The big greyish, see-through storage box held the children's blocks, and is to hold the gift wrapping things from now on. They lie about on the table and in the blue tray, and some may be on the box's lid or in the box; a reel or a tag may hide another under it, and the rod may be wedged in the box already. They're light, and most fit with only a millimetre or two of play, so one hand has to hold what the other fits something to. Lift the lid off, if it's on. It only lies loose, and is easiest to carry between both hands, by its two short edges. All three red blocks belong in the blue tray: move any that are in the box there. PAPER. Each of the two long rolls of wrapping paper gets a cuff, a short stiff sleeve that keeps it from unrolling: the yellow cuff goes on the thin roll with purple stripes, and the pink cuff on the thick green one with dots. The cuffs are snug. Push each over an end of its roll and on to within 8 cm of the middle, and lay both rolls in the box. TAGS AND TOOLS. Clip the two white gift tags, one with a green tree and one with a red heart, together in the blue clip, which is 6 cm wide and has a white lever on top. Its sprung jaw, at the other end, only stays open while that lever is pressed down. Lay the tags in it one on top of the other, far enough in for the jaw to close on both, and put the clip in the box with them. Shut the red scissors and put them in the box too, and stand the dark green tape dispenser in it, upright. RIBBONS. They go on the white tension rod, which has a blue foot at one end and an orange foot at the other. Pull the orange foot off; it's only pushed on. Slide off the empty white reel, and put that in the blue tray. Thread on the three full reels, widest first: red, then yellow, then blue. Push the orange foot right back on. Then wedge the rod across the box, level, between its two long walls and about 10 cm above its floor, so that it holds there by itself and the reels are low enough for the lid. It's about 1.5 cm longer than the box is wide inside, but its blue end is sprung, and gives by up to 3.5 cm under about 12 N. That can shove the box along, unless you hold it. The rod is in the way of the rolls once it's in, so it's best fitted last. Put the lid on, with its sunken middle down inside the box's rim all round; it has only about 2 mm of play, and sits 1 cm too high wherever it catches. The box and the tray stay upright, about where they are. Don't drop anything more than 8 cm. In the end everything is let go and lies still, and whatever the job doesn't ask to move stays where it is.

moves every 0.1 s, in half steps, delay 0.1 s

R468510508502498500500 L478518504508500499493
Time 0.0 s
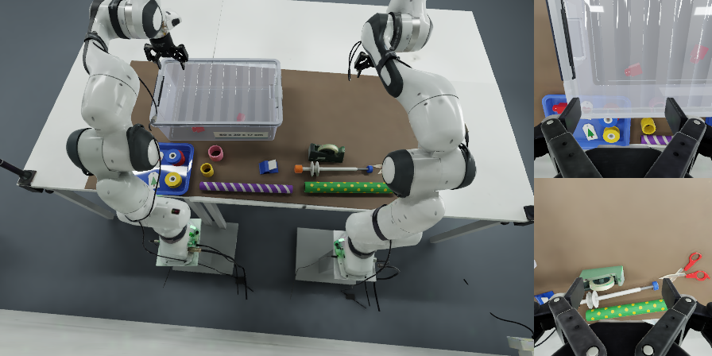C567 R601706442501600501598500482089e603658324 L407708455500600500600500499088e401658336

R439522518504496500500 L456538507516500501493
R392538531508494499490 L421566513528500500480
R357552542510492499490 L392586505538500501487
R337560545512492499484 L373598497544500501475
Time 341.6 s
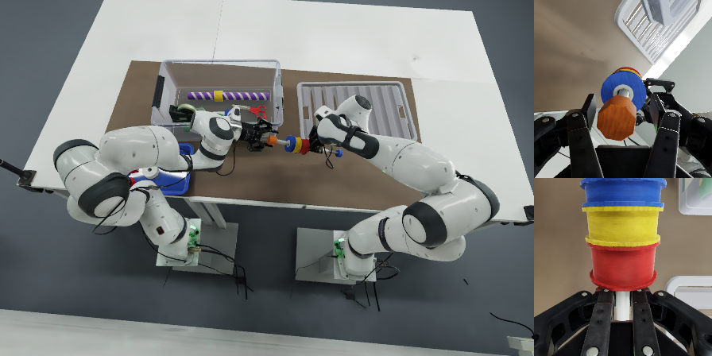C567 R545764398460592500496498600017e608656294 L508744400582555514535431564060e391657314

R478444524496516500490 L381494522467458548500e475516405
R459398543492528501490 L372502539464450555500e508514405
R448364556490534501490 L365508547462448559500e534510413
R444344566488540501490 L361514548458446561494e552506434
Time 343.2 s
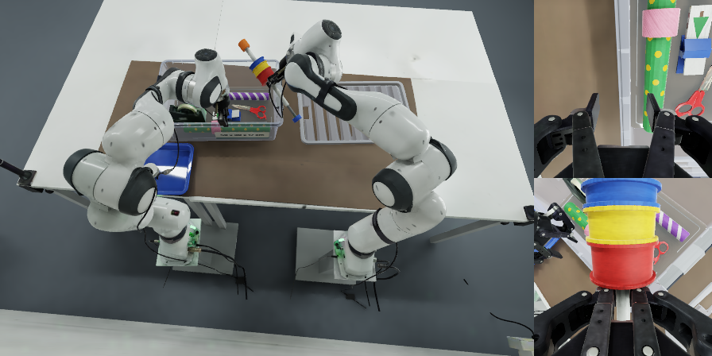C567 R500709444452585523572522566017e591660325 L458745422506600501501499600053e405656313

R359532670491548515490 L478500504499494512500
R370570655487550513490 L484500505499496510500
R384608644483554511490 L490502505498498506500
R419650610480550505490 L496504502
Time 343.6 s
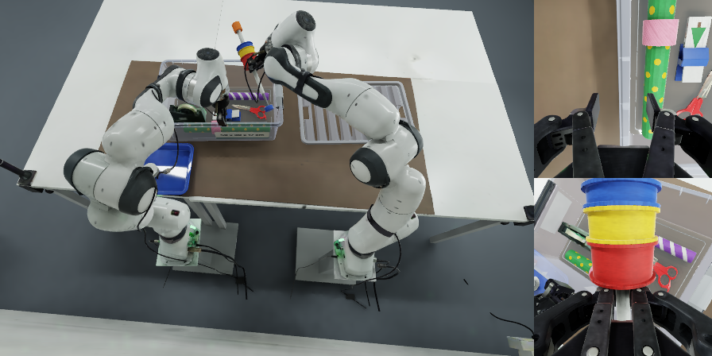C567 R482714462451583529584534543017e581670343 L456745422501600501499499600053e405656314

R447676580480544499490 L500504502
R471674550482534495490
R486662533486528495490
R494636524491518493490
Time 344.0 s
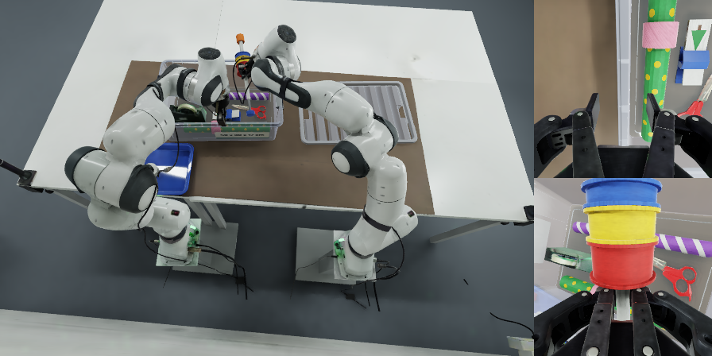C567 R476737469455585527589541520017e573679353 L456746422500600500499500600053e406656315

R497622518495512492490
R499610512499506492490
R499604510501504492490
R499580508503502492490
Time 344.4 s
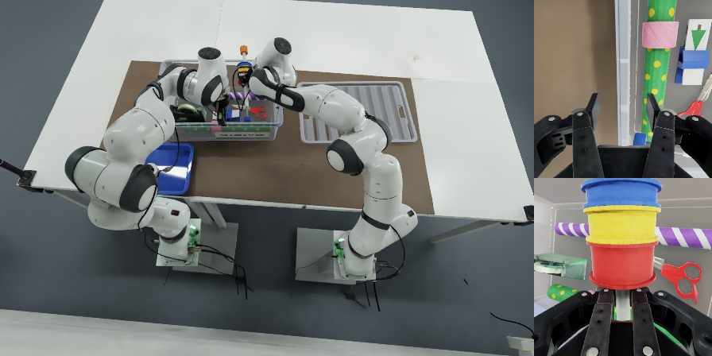C567 R476750471456586527590542514017e572683356 L456745422500600500499500600053e406656315

R497560508503500492490
R497542508503500492490
R499534508504500494490
R499532508504500494490
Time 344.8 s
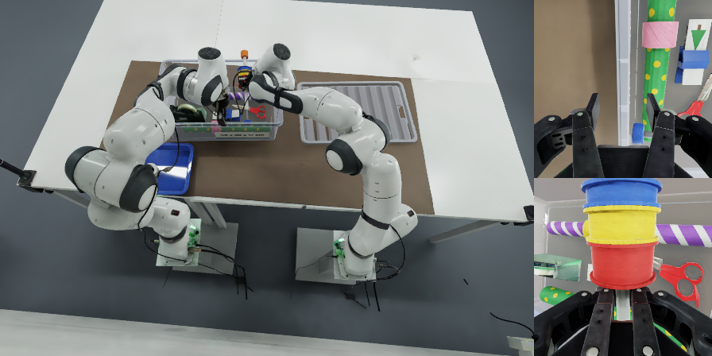C567 R476753471456586527590542514017e571684356 L456745422500600500499500600053e406656315

R499532508503500492490
R499532508504500494490
R497524508504500494490
R496514506
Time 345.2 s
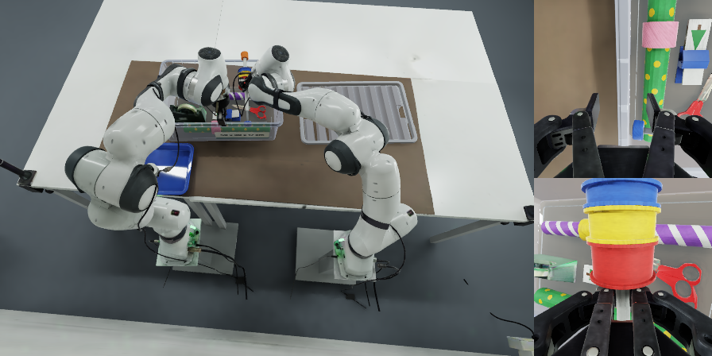C567 R476757471458587528591539514017e570685356 L456745422500600500499500600053e406656315

R498504506
R500494506
R500490506
R500492504
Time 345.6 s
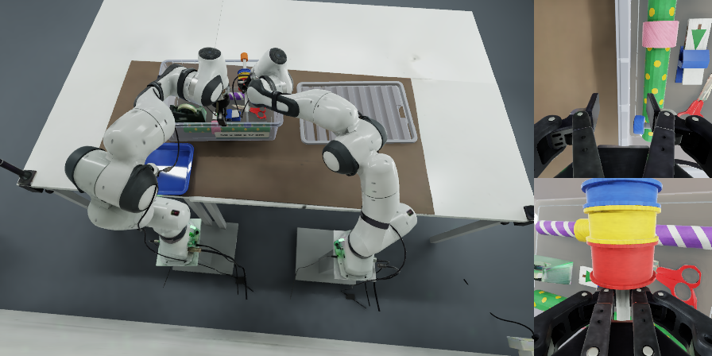C567 R476758472459587529591538514017e569685356 L456745422500600500499500600053e406656315

hold
hold
R502504496
R500504496
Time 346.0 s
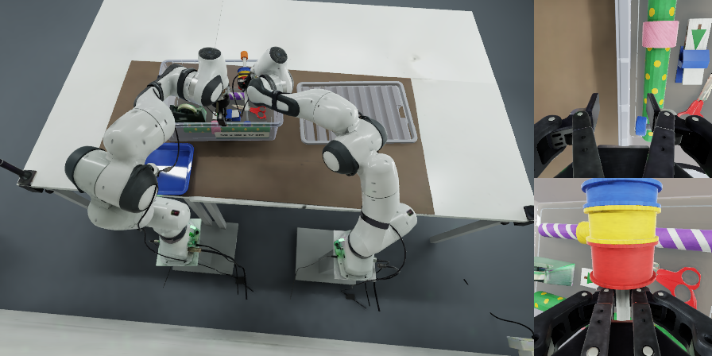C567 R476757472459587529591538514017e569685357 L456745422500600500499500600053e406656315

hold
hold
hold
hold
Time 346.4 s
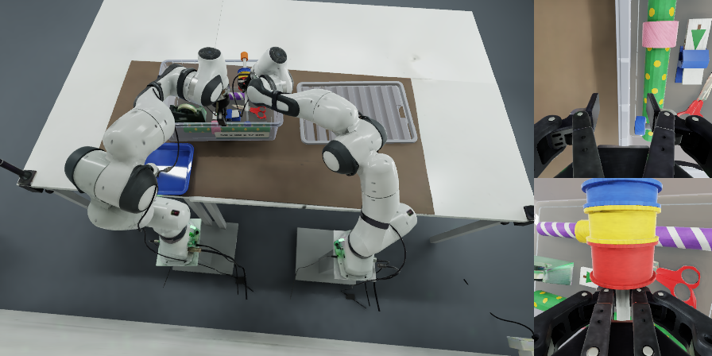C567 R476757472459587529591538514017e569685356 L456745422500600500499500600053e406656315

hold
R500498496506504504490 L498524500
R501496490512508505490 L496546498
R501498490512508505490 L496562500
R505500484508506501490 L498572504
R513498481 L503556508
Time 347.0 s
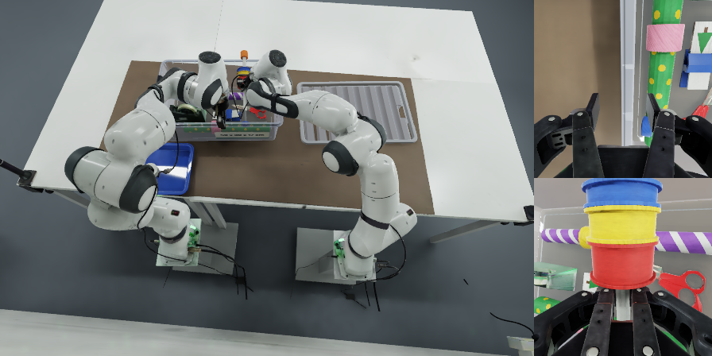C567 R474758472458585533591540513017e569685356 L454751420500600499498501600053e406656315

R517492485 L507536512
R519490487 L511520513
R517492489 L511512517
R515498485 L511510517
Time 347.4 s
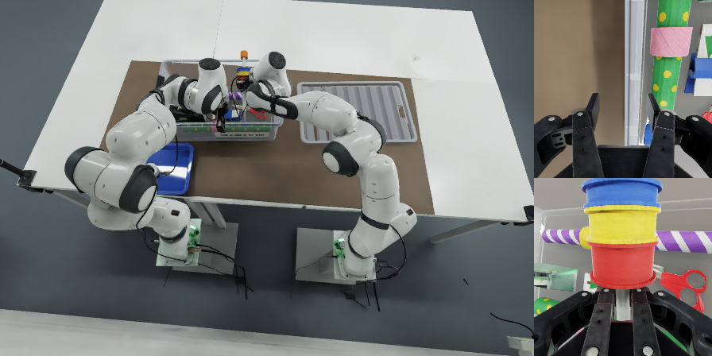C567 R474756472458584535591540513017e569684355 L454754420499600499498501600053e406656315

R511506485 L511510517
R507510487 L511510513502500498460
R504512494 L509510509500500498460
R500508500 L507508508500500500460
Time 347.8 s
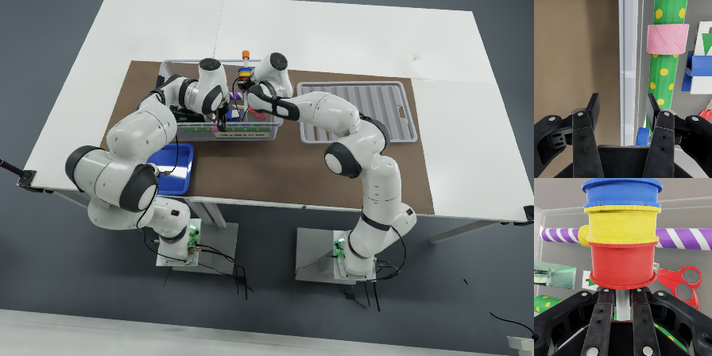C567 R476756470459584535591539513017e570682353 L455755421500600500499500600038e406656316

R498504504 L504504504500500500462
R496500504 L502498502500500500477
R494498504 L502496500500500500484
R494498504 L502496500500500500484
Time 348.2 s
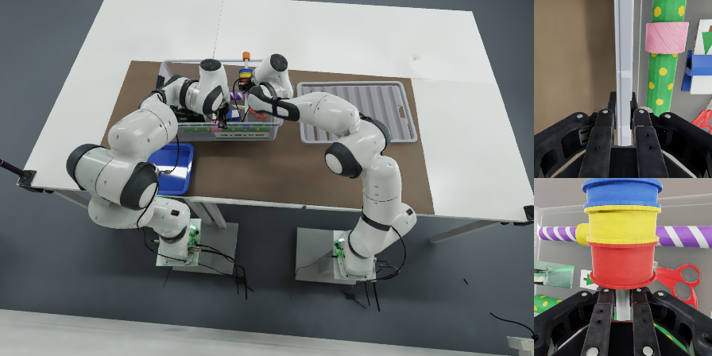C567 R476757470459584535591539513017e570682353 L455756422500600500499500600016e406656317

R494498504 L502496500500500500484
R494498504
R494498504
R494498504
R496500504
R496502504
R498504502
R498506502
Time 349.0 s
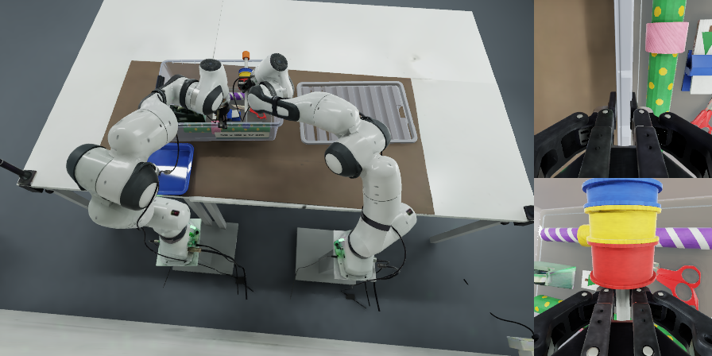C567 R476756470459584535591539513017e570682353 L455756422500600500499500600016e406656317

R498504502
hold
hold
hold
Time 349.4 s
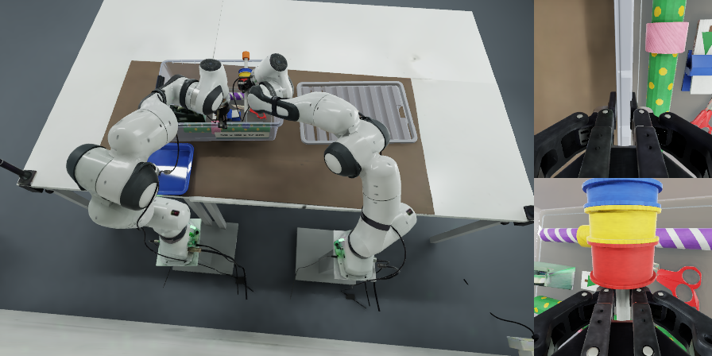C567 R476757471459584535591539513017e570682354 L455756422500600500499500600016e406656317

hold
hold
hold
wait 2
R501504486 L500500504
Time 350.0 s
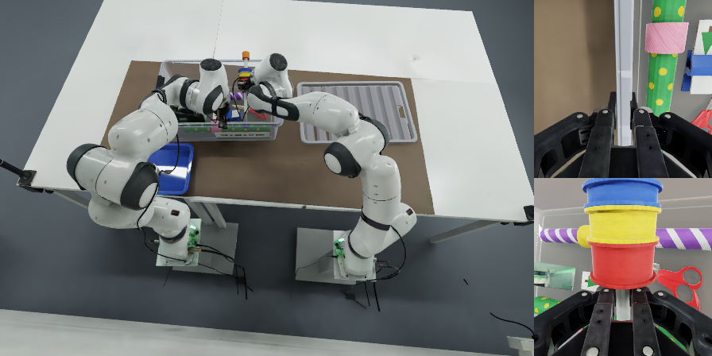C567 R476757471459584535591539513017e569682354 L455756422500600500498500600016e406656317

R500506474 L499504508
R502510464 L497506512
R503514454 L497510514
R506512447 L497512518
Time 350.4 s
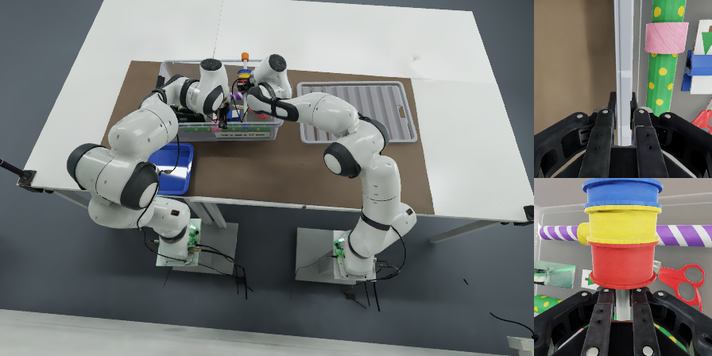C567 R475758469459584535591539513017e569682353 L455756422500600500498500600016e406656317

R508512439 L496514522
R509514429 L496518526
R508520417 L494520530
R506526409496498496490 L494522534
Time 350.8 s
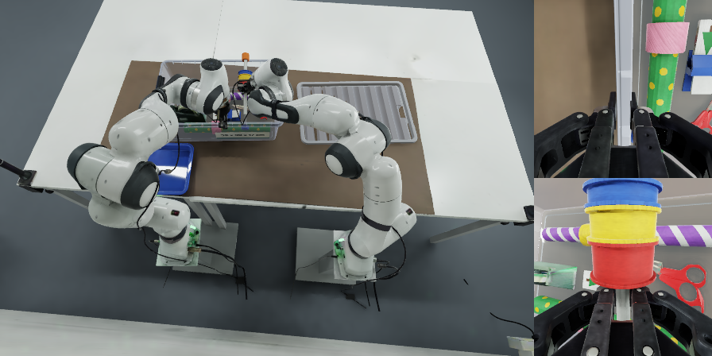C567 R475758468458583538591540513017e570680352 L455756422500600500498500600016e406656317

R505528403494498496490 L495524538
R506526411494498496490 L495524538
R507524421494498496490 L495524538
R505522429492498497490 L495524538
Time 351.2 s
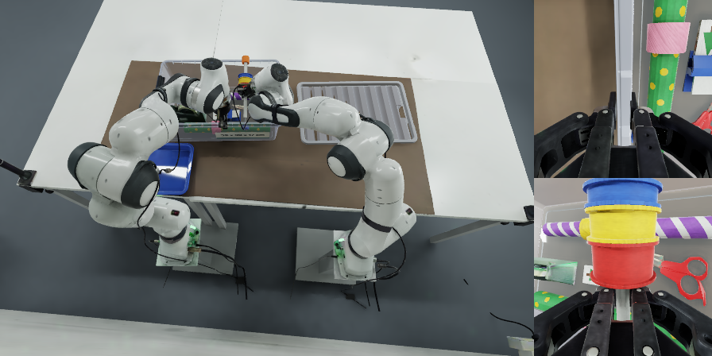C567 R475759465457582539590541514017e571678350 L455756422500600499498501600016e406656318

R505522431492498495490 L495524538
R503522434492496495490 L495524538
R503522434492496495490 L495524538
R503522434492496495490 L495524538
R503522434492496495490 L495524538
R505526423492496495490 L495524538
R506530413492496495490 L495524538
R506530413492496495490 L495524538
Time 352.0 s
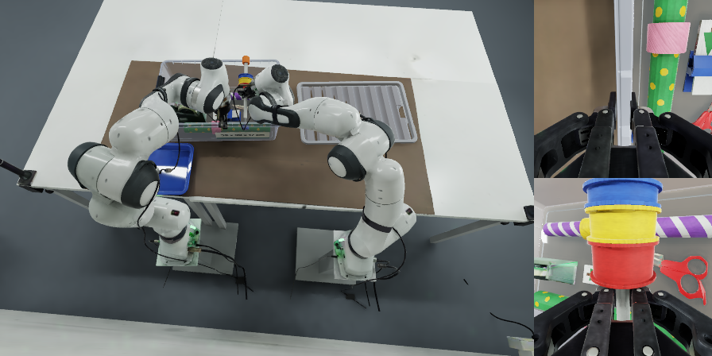C567 R475759464457582539590541514017e571678349 L455756422500600499498501600016e406656318

R506530415492496495490 L495524538
R507528421492496495490 L495524538
R507526425492496495490 L495524538
R507526427490496495490 L495524538
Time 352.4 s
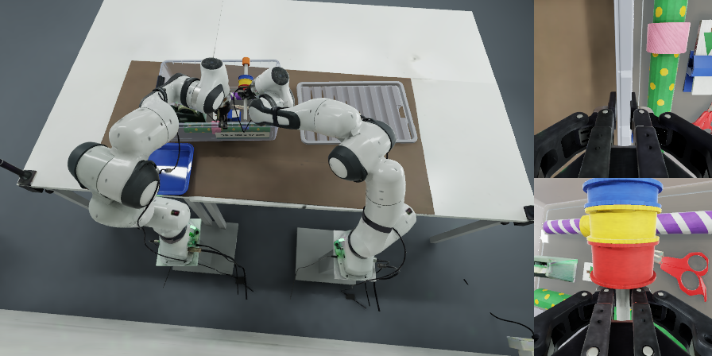C567 R475759463457581539590541514017e571677348 L455756422500600499498501600016e406656318

R507526427490496495490 L495524538
R505526427490496495490 L495524538
R505526427490496495490 L495524538
R507536427483496493490 L495524538
R507548427476496494490 L495524538
R507556429470496494490 L495524538
R505562433464496494490 L495524538
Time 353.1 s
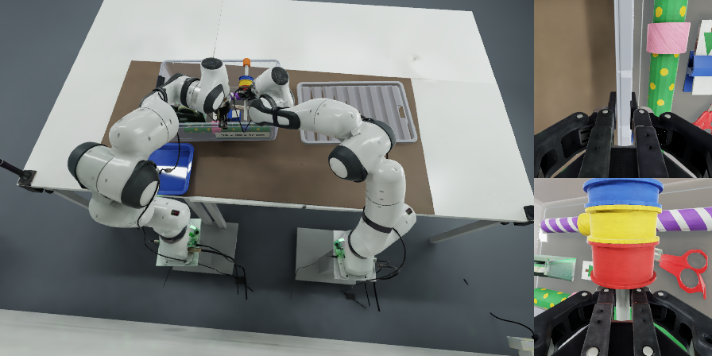C567 R476761461458583536591541511017e571677349 L455756422500600499498501600016e406656318

R500562438464494494490 L495524538
R494564442462492497490 L495524538
R490564441462490497490 L495524538
R488564439464490498490 L495524538
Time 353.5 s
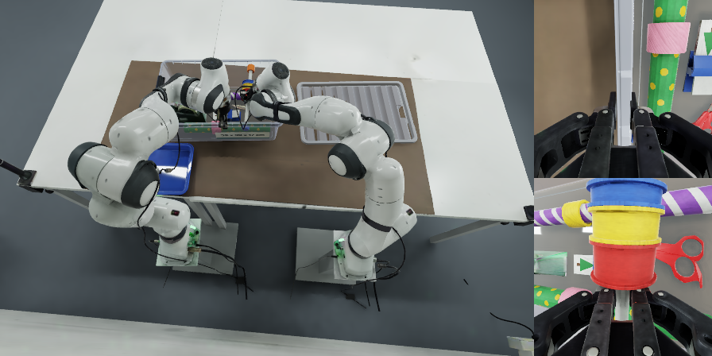C567 R478766461459588526591541504017e571680352 L455756422500600499498501600016e406656318

R486562437464488498490 L495524538
R486562437464488498490 L495524538
R484552437470486498490 L495524538
R484540439478486500490 L495524538
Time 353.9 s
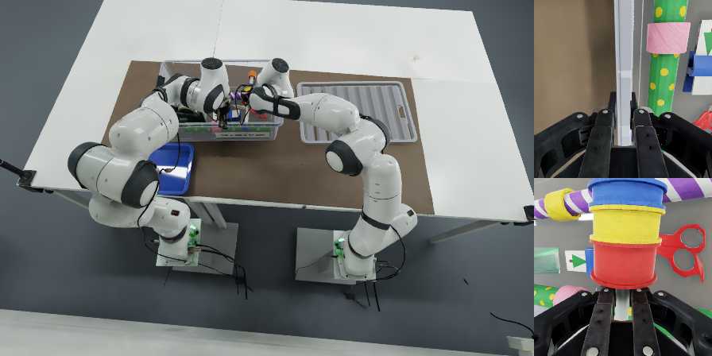C567 R478771461460590517591541498017e571684356 L455756422500600499498501600016e406656318

R484530437482486499490 L495524538
R485526433484486499490 L495524538
R485524431484486499490 L495524538
R487524431486488499490 L495524538
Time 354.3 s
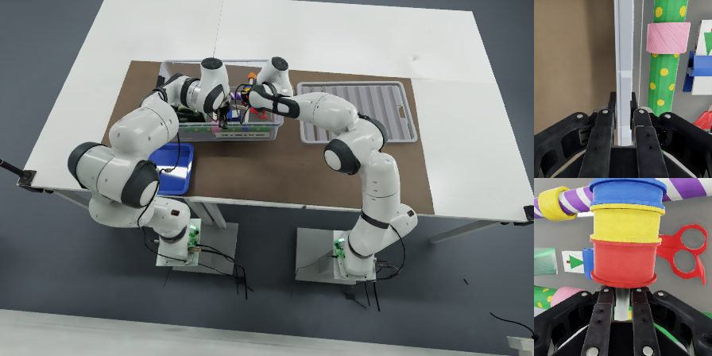C567 R478772462460590515591541498017e570685357 L455756422500600499498501600016e406656318

R487524431486488499490 L495524538
R487522433486488499490 L495524538
R483520431488484499490 L495524538
R479518431490482499490 L495524538
R477516431490480499490 L495524538
R475514434492478499490 L495524538
R478516435492480499490 L495524538
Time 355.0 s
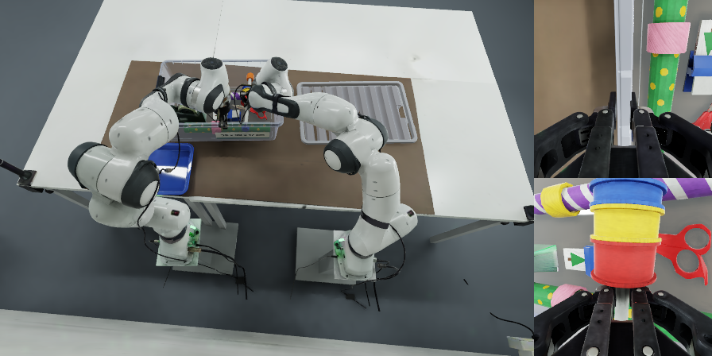C567 R477772461459590515591541502017e570685357 L455756422500600499498501600016e406656318

R482516437490484499490 L495524538
R486518439490486499490 L495524538
R488518439488488499490 L495524538
R488520439488488499490 L495524538
